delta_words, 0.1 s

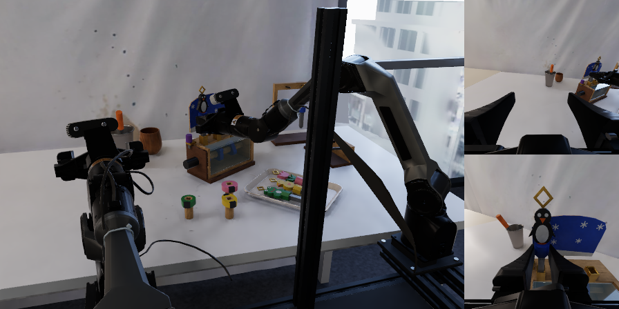R -79 348 1060, -71 11 70, 70 0 71, 24. L -261 307 719, -37 11 92, 93 -2 37, 100. Camera 528, 0 40 92, 100 0 0

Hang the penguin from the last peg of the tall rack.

R right 1 up 42 away 1 tipaway 1 tipleft 1 close 4 L right 0
